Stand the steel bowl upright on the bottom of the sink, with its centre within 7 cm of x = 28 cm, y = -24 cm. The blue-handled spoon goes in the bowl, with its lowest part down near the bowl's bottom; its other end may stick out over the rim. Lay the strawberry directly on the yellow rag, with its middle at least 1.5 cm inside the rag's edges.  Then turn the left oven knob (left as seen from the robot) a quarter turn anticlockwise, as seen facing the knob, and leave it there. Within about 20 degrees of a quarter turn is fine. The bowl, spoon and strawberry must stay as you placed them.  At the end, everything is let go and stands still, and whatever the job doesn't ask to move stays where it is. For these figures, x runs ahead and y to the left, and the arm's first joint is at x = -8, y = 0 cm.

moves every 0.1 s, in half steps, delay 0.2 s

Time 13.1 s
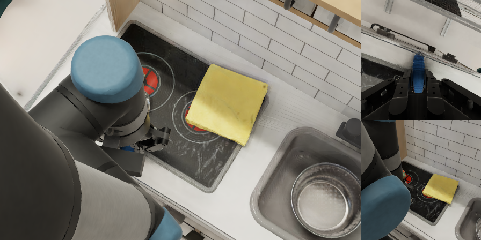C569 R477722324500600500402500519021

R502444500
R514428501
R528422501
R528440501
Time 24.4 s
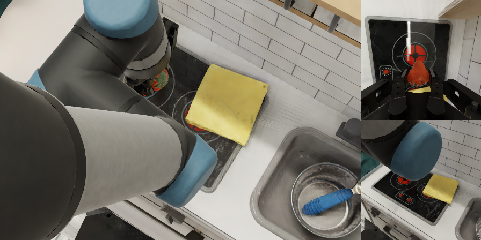C569 R492712348509598515552483584036

R638524467508500494490
R595536475
R563544481
R537538490
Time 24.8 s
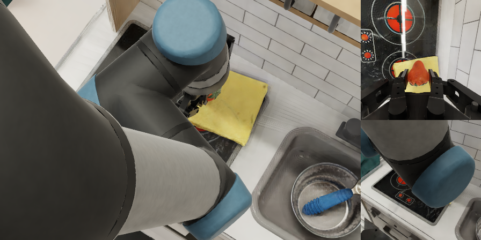C569 R511713344512598519551478583036

R518528495
R508520496500500502518
R502512498500500502518
R500508498498500502518
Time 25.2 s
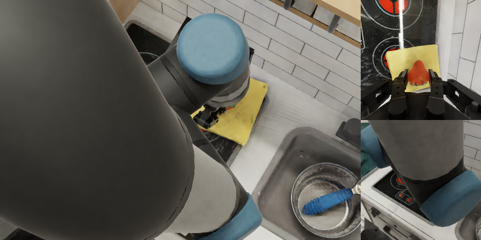C569 R515717342512597520551477583036

R500506500498500502518
R500504500500500500515
hold
hold
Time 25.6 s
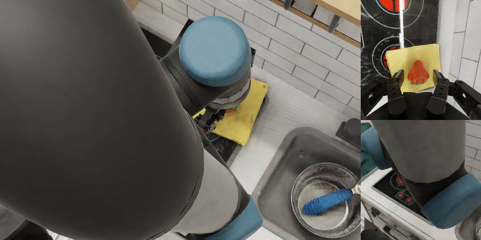C569 R515718342512597519551477583054

hold
hold
hold
hold
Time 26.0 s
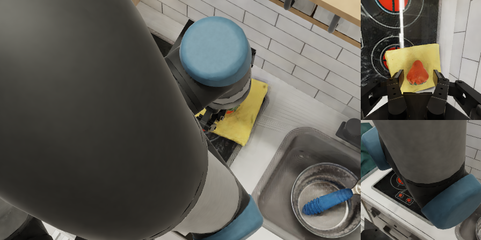C569 R516718342512597520551477583054

R496472496
R494442490
R469412484490484496495
R443392477481468489495
R409410478465442480488
R383434480453422474488
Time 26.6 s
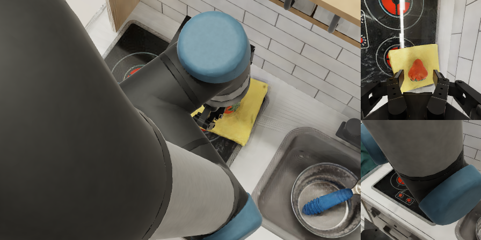C569 R513711341512598518549478585054

R365458483446406467484
R355474485442398465485
R350482487440392463483
R350486489438390463485
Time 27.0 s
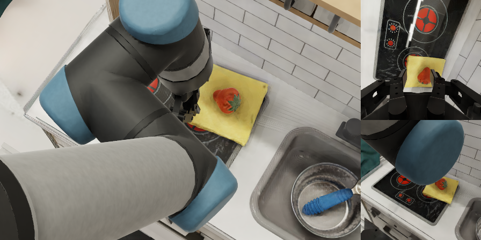C569 R499704339519598504517493598042

R350488491438388463483
R348488493438388463485
R348490493436388463483
R348490493436388463485
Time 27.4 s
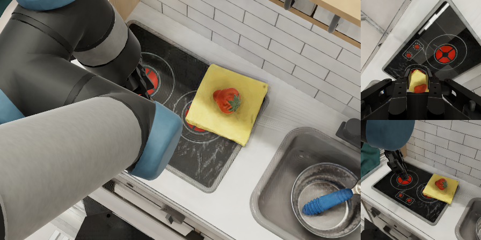C569 R480703337535593491472520594026

R344492493436390461484
R342496492436392459485
R334516490430406447487
R328536488427420434489
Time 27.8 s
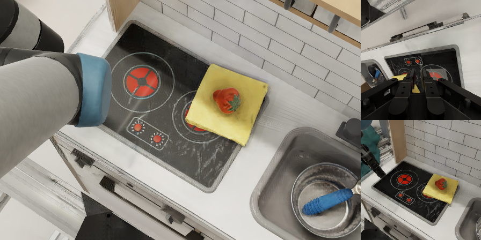C569 R462703336554583487440549563011

R327566484426444418494
R329588480429464404500
R361614475439480399500
R395632471451488398500
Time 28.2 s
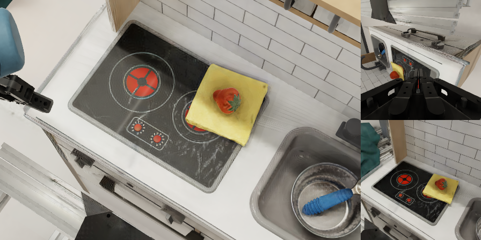C569 R442708334578560484444579525001

R446646467462494408500
R486654465472494419499
R512640469479496435499
R523622473485496447499
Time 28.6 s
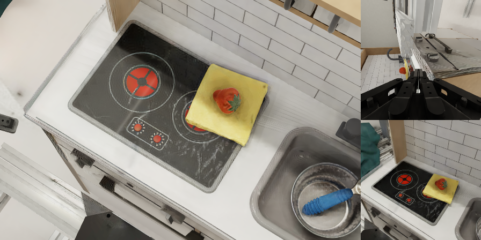C569 R430724331595520478480598505001

R521586481492498464499
R515554489495498478499
R508530494497498488499
R504514498
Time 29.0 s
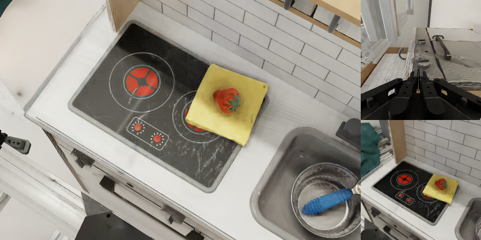C569 R433738327598499479501600499001

R502506500
hold
hold
hold
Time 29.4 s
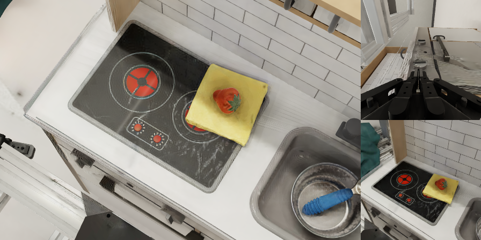C569 R433740327598497480503600498001

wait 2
R522506493
R545516484
R569524475
R588532468
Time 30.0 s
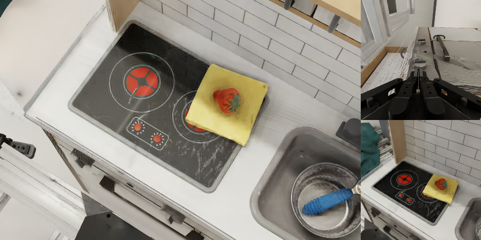C569 R436741326598497480503600498001

R584528468
R576522470
R563514473
R553508477
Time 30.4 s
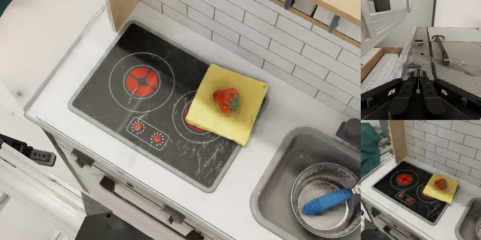C569 R444744324598497480503600498001

R543504480498502496499
R537502482494502492499
R529502483493500488499
R523500485491500484499
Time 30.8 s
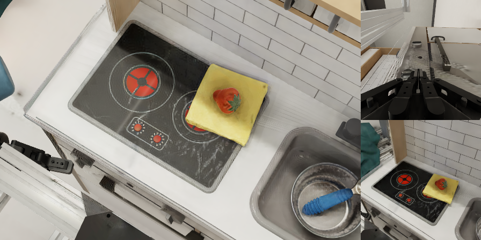C569 R450745321598496480504600497001

R519498487491500484499
R514498491491500484499
R512496491491500484499
R510494492491500484499
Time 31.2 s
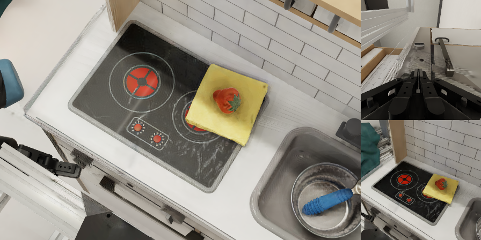C569 R453744319597489480510599494001

R510494492491500486499
R508492494491500486499
R508492494491500486499
R506492496491500488499
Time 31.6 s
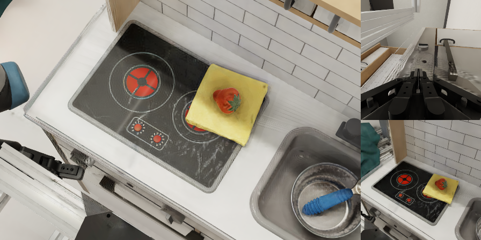C569 R454744319596482481517598490001

R506492496493500488499
R504492496494502490499
R504494496494502492499
R502494496496502494499
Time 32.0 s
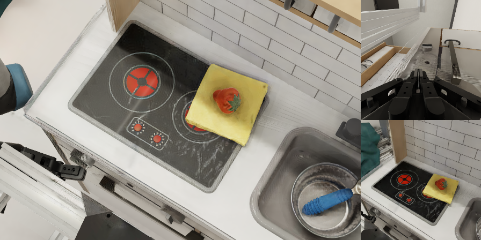C569 R455743318595476482522597486001

R502496498
hold
hold
hold
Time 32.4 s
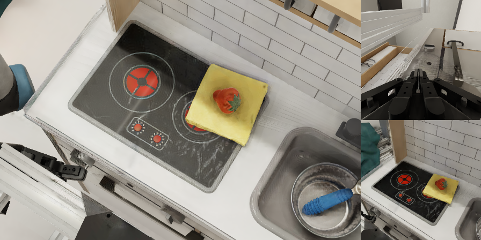C569 R455742318595473481524596485001

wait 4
R494506498
R488512497
R470512501
R452510504
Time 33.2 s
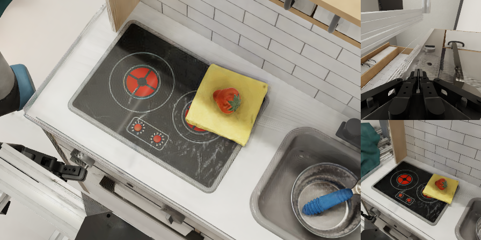C569 R455742318594473481524596485001

R431506513502498504516
R417500520504498506516
R404494531509498516540
R398490543517498525540
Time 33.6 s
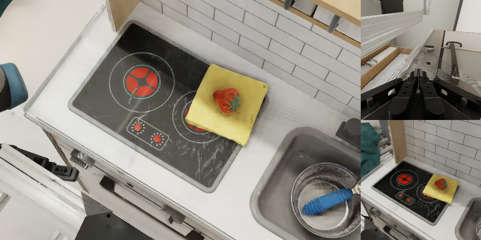C569 R449744318594473481524596485001

R404488545519500529540
R414488544519500529540
R438490533513500523540
R459492522509498514540
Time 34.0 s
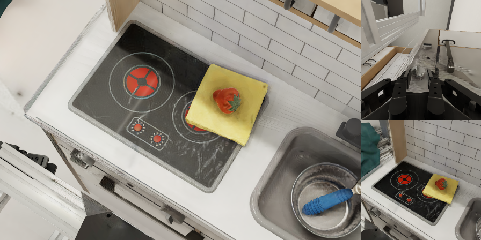C569 R438743323596483480515598491041

R475494515506498508535
R486494509504498504529
R492496508502500502518
R494496506502500502506
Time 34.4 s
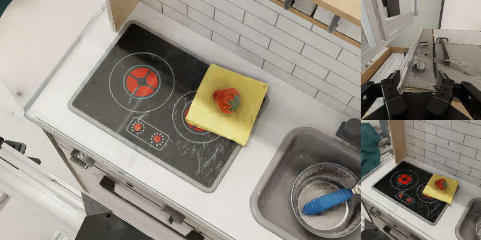C569 R434742325597489479510599494079

R496496504
R496498502
hold
hold
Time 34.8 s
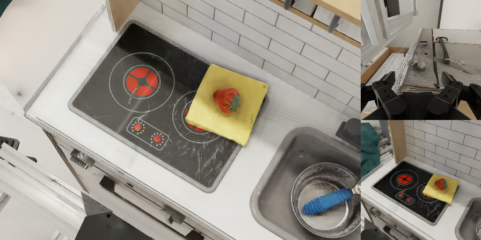C569 R433742326597490479509599494085

hold
hold
hold
hold
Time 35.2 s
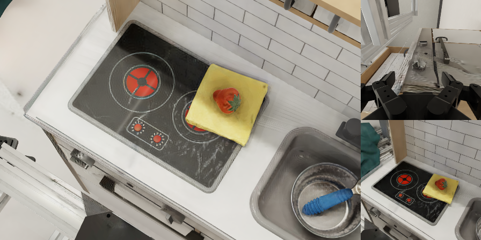C569 R433742326597491479509599495085

hold
hold
hold
hold
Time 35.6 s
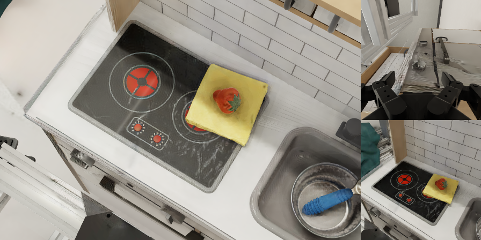C569 R433742326597491479509599495085

hold
hold
hold
hold
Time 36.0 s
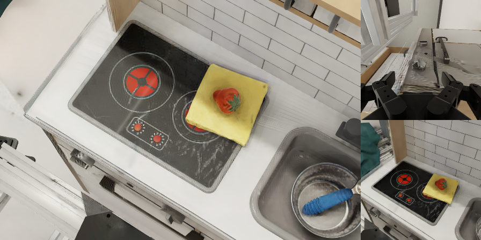C569 R433742326597491479509599495085

done
